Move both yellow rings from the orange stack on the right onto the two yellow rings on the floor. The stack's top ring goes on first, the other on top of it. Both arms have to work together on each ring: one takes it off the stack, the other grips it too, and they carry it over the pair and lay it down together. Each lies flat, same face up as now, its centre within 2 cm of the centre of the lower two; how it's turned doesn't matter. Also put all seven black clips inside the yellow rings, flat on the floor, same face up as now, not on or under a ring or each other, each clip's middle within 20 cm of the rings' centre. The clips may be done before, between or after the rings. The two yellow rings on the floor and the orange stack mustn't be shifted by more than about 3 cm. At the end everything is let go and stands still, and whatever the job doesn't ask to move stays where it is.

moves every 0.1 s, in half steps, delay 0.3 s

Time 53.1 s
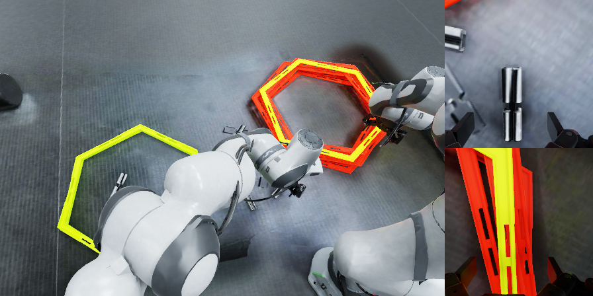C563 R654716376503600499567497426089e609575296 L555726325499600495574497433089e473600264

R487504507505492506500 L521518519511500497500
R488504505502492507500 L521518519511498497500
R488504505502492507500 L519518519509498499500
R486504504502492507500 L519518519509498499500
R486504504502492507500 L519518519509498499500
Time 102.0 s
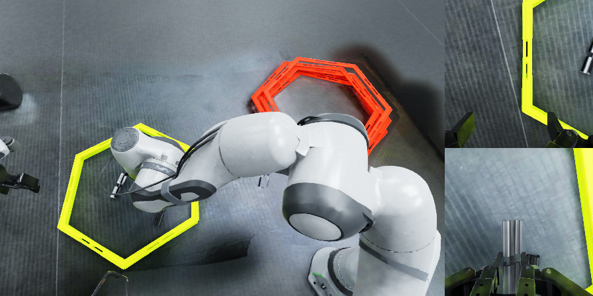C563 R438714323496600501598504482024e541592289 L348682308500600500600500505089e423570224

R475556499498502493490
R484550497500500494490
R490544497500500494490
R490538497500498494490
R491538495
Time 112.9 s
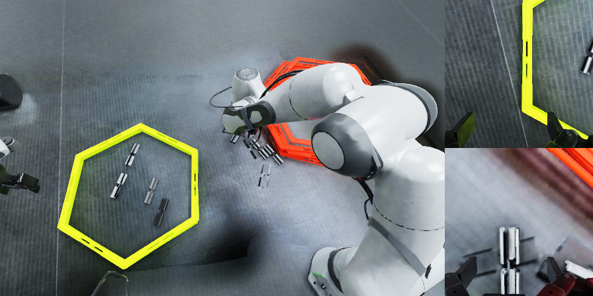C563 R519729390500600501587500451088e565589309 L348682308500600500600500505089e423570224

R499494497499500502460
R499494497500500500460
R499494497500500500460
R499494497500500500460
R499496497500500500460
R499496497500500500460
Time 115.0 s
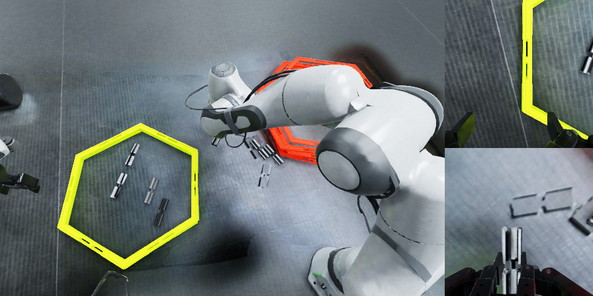C563 R495714378497600501592503462024e561584301 L348682308500600500600500505089e423570224

R417504476500496494490
R434504483500498492490
R430504482500498492490
R428504484501498490490
R418504481501496490490
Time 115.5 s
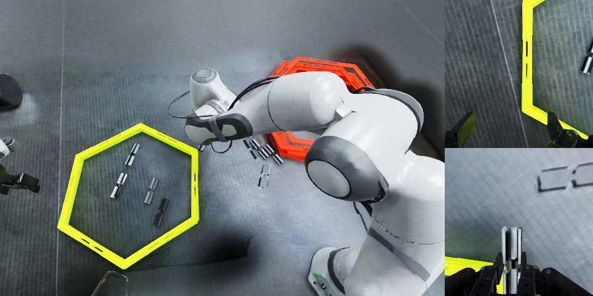C563 R481714371496600500594504467024e556586300 L348682308500600500600500505089e423570224

R435504488503498490490
R431506487503498490490
R429506486503496490490
R420506481503496490490
R435506488503498490490
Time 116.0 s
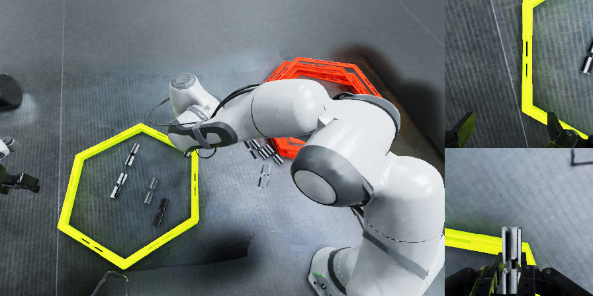C563 R467714365496600499596504471024e550590299 L348682308500600500600500505089e423570224

R431508487503498490490
R426508487505496491490
R419508485505496491490
R434508490505498491490
R438526491505498491490
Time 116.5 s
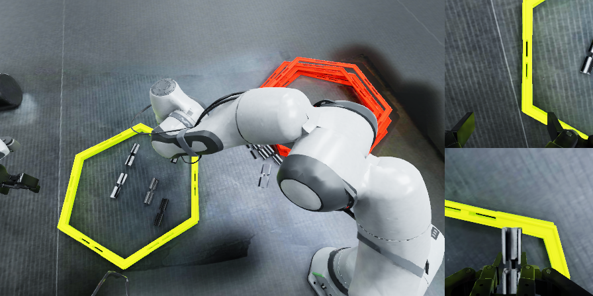C563 R454714360496600498597504476024e545595299 L348682308500600500600500505089e423570224

R445538495505500491490
R451546497505500491490
R456546499505502491490
R469544505505502491490
R480540510506504489490
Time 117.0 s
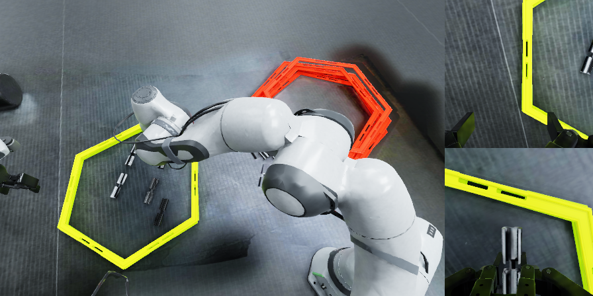C563 R442717355496600498598504481024e539601298 L348682308500600500600500505089e423570224

R489534513506504489490
R493528515505506491490
R496524513507506492490
R498522512507504492490
R498522512507504492490
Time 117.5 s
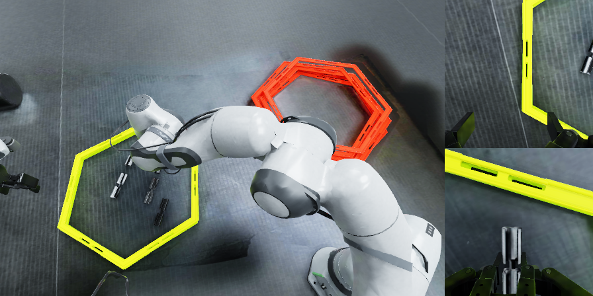C563 R438724354496600497598503482024e535608299 L348682308500600500600500505089e423570224

R498522514507504492490
R496518513509504492490
R496514513509504492490
R496508513508504494490
R496506513508504494490
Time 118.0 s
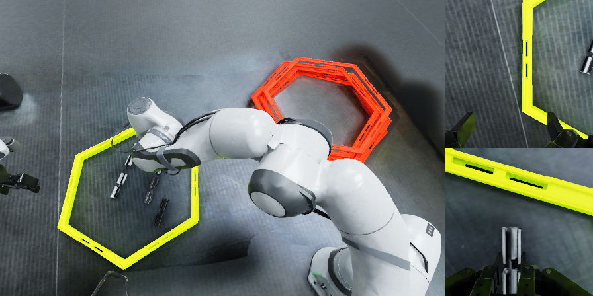C563 R439728353497600496598502481024e534610300 L348682308500600500600500505089e423570224

R495504515508504494490
R495504515508504494490
R496504513508504494490
R498506514508504494490
R498506514508504494490
R498498514508504494540
R498492514508504494540
R502466513508504494540
R508440515509504492540
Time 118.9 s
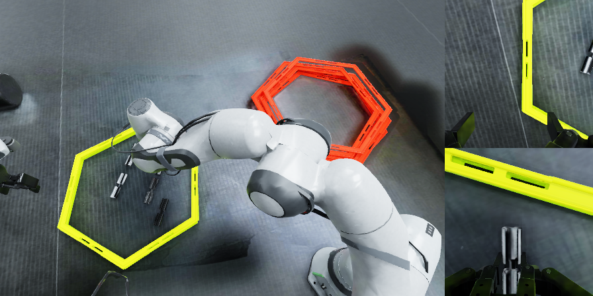C563 R438728353497600497598502482025e534610300 L348682308500600500600500505089e423570224

R536430518507496492540
R567426519507490492534
R592432521505482491525
R615452519505478491516
R625470516505476491506
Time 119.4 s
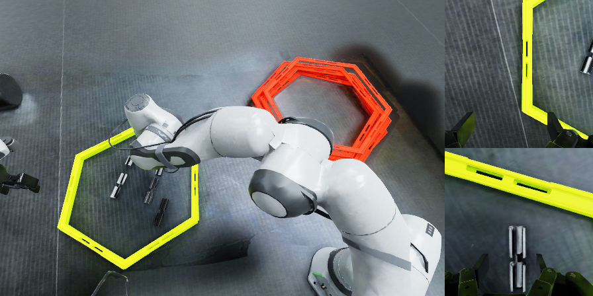C563 R438721356495600498598504483073e536606300 L348682308500600500600500505089e423570224

R626482512504474493500
R596490503504480493500
R593492504504480495500
R593492504506478495500
R602492509506476495500
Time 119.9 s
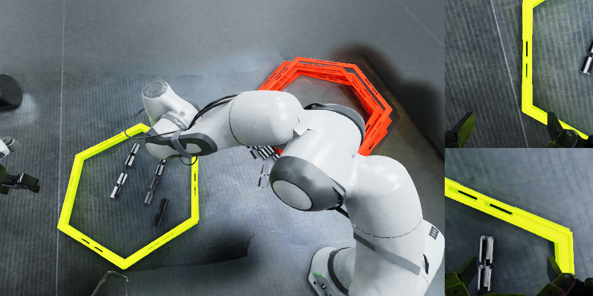C563 R456716361498600498600502496088e545596300 L348682308500600500600500505089e423570224

R584490507506482495500
R589490511506482495500
R591488510506478495500
R601490513506476495500
R581490509506482495500
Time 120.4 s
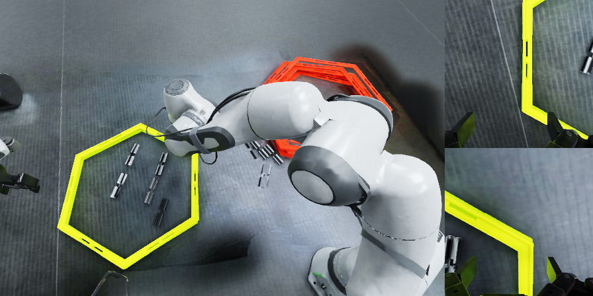C563 R469716363498600498600502507088e552590300 L348682308500600500600500505089e423570224

R585488510506480495500
R589488511505478497500
R598490514505476497500
R581490511505482497500
R584488512505480497500
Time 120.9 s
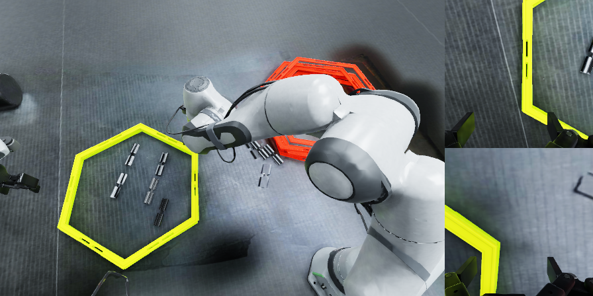C563 R483717365498600498598502519088e558585300 L348682308500600500600500505089e423570224

R585488510505478497500
R595488511505476497500
R575488509505482497500
R579488510505482497500
R582488511505478497500
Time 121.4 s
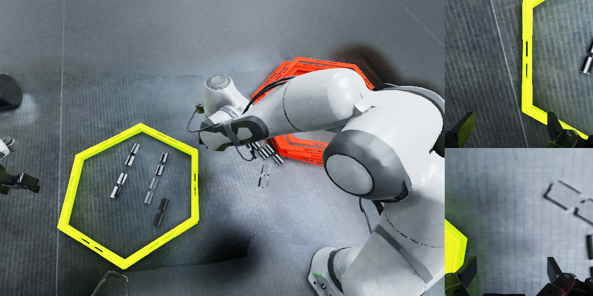C563 R498717369498600498595502531088e565581299 L348682308500600500600500505089e423570224

R593490512503476497500
R574488511503482497500
R576490511503482497500
R578492512505478497500
R588496513504476499500
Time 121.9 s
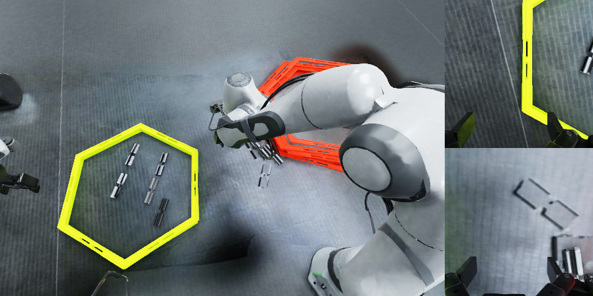C563 R513717371499600498591502542088e570578298 L348682308500600500600500505089e423570224

R570494510503482497500
R568506509503486497500
R558514508503488497500
R556520509503488499500
R553522510503490497500
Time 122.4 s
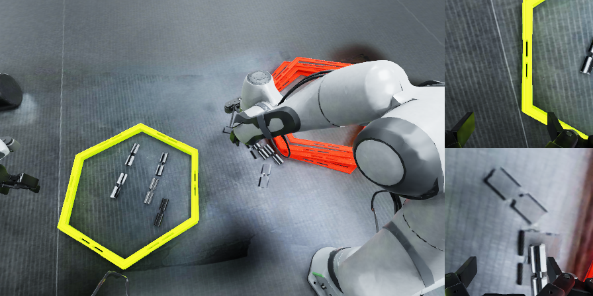C563 R526719374499600498586502551088e575577298 L348682308500600500600500505089e423570224

R540526513503492497500
R524528510503496497500
R513528511
R507528511
R509526511503496497500
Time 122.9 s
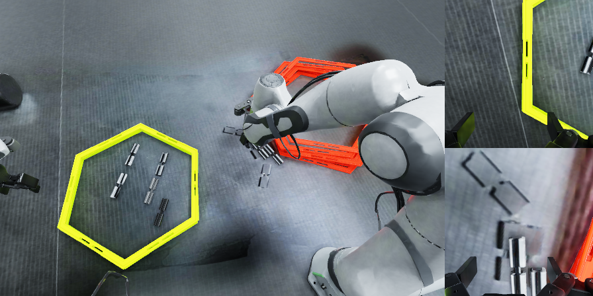C563 R534722374498600498584502555088e577577299 L348682308500600500600500505089e423570224

R508524513503496497500
R508524513503496497500
R508524513504496495500
R507518513504496495500
R507514513504498495500
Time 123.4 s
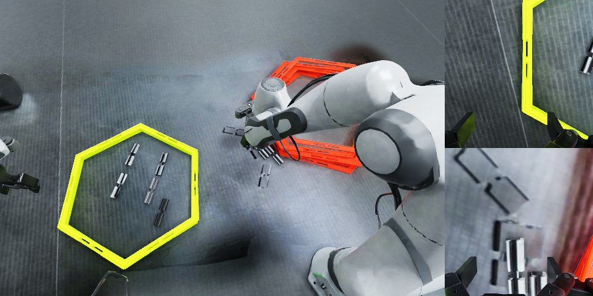C563 R534726374498600498584503555088e577578301 L348682308500600500600500505089e423570224

R506508514504498495500
R506504514504498495500
R504504514504498495500
R504504514
R504504514
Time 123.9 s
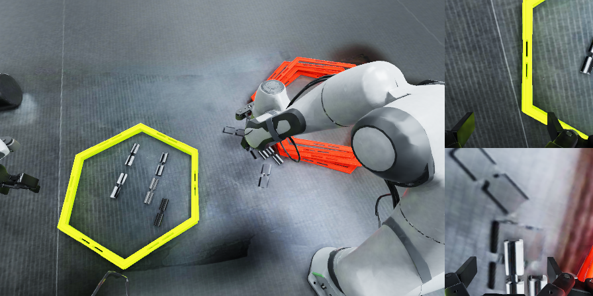C563 R535728374498600498583503555088e577579303 L348682308500600500600500505089e423570224

R504504514
R504504514
R502504513
R499504510
R496502507
R496502505
R496500505
R496500505
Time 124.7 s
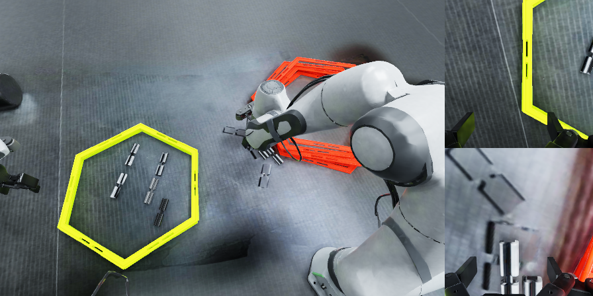C563 R536728375500600499582501557088e577580303 L348682308500600500600500505089e423570224

R496500505
R496500505
R496500505
R497502503
hold
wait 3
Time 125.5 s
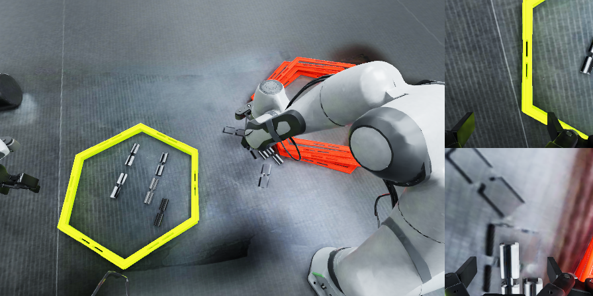C563 R535728375500600500583500556088e576580303 L348682308500600500600500505089e423570224

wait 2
R500498500500500500460
R500498500500500500460
R500498500500500500460
R501498498500500500460
R501498498500500500460
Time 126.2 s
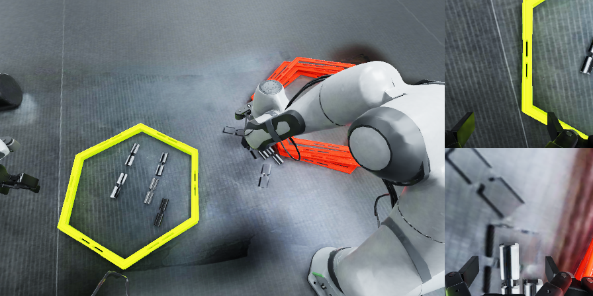C563 R535729376500600500583500556074e576580303 L348682308500600500600500505089e423570224

R501500498500500500460
R501500498500500500460
R501500498500500500467
R501486498500500500476
R501474498500500500476
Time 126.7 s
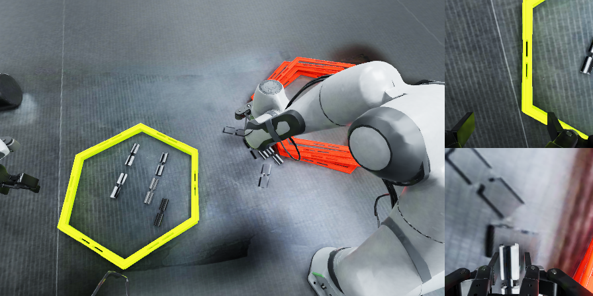C563 R535729376500600500583500556024e576580303 L348682308500600500600500505089e423570224

R501446498500500500476
R501420496
R479410481498506499490
R454410467497512501490
R438424456496516501490
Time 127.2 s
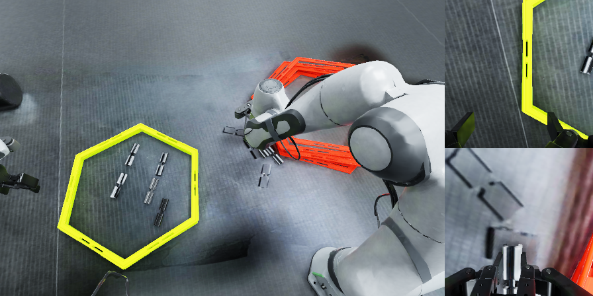C563 R535726377500600501583499556024e576579301 L348682308500600500600500505089e423570224

R423448446495522503490
R417468445495526503490
R413482443493528502490
R435488454493522502490
R432490458493522502490
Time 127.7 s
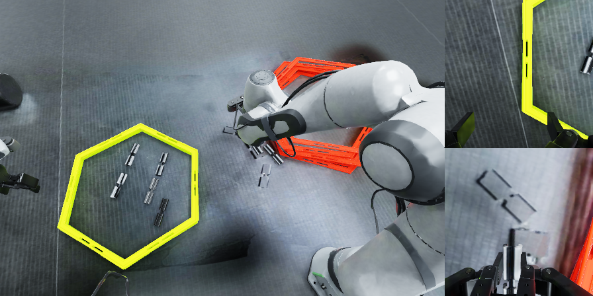C563 R524715374500600503588498548024e575575295 L348682308500600500600500505089e423570224

R427494458493524502490
R417496457493528502490
R430498461493522502490
R426500462493522502490
R424502461493524502490
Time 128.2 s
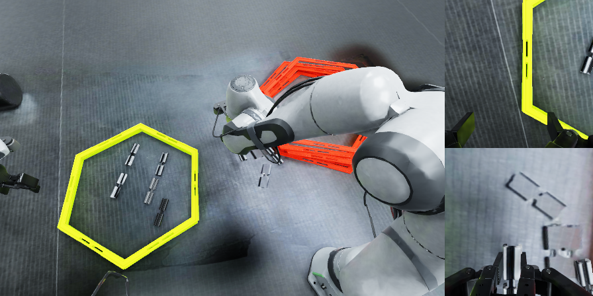C563 R511714367500600503594499535024e570575293 L348682308500600500600500505089e423570224

R415502458493526502490
R429502465494522500490
R427502465492522500490
R425502464492524500490
R417502464494526500490
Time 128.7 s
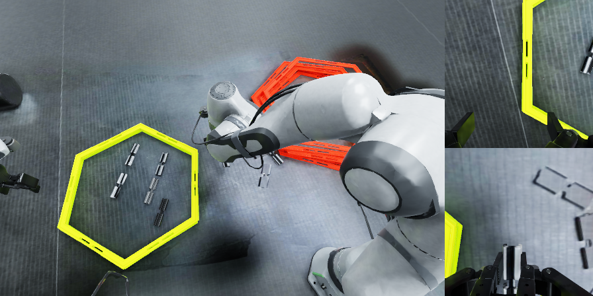C563 R496714361499600503598500522024e565577293 L348682308500600500600500505089e423570224

R432502468494520500490
R429502467494522500490
R429502467494524498490
R419502464494526498490
R434502471494520498490
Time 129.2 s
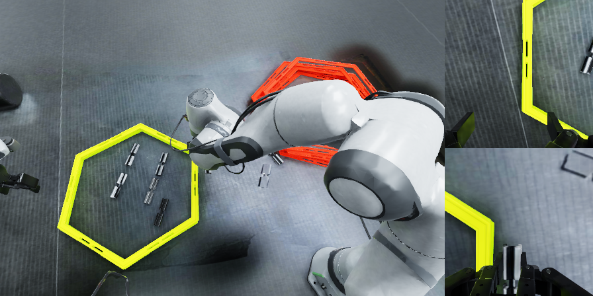C563 R482714355499600503600501509024e559580292 L348682308500600500600500505089e423570224

R430504470494522498490
R428506469494524498490
R420506467494526498490
R433506473494520498490
R437522474494518498490
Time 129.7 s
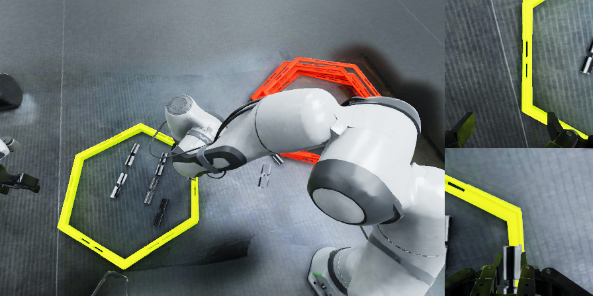C563 R469714349499600503600501495024e552583292 L348682308500600500600500505089e423570224

R445534476494516498490
R450542480492516498490
R455540482492514498490
R468540488494510498490
R480534492494506498490
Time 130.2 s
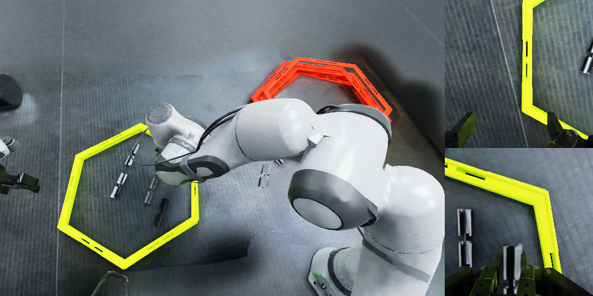C563 R457718344499600503599502484024e546588292 L348682308500600500600500505089e423570224

R489530494494504498490
R492524498
R494520498
R495512496
R493512496
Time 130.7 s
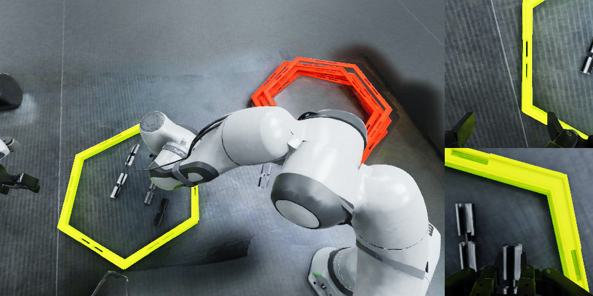C563 R453725343500600502598500480024e541594293 L348682308500600500600500505089e423570224

R493512496
R493516496
R495512496
R494508498
R494504498
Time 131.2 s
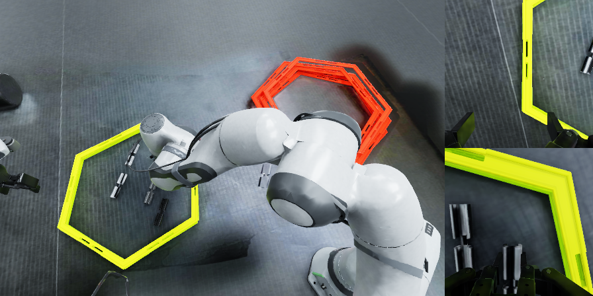C563 R453727343501600501598499480024e540596294 L348682308500600500600500505089e423570224

R492500498
R492500498
R492500498
R495500496
R495500496
R495500496
R495500496
R495500496
R495500496
R495500496
R497500497
R497500497
hold
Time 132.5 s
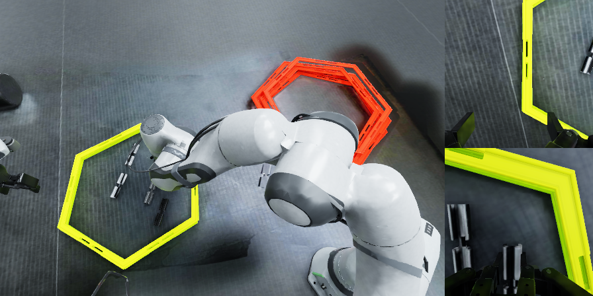C563 R453728343501600501598500479024e539596294 L348682308500600500600500505089e423570224

hold
hold
hold
R500492500500498500518
R500486500500498500518
R506456502500496500518
